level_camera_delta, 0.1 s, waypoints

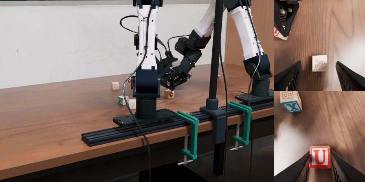R 152 389 1565, -59 80 -11, -16 1 99, 33. L 127 358 1435, 53 79 31, 50 1 -87, 61. Camera 408, 0 26 97, 100 0 0

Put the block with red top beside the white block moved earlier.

R500486498500500500487 L456477468498500501501
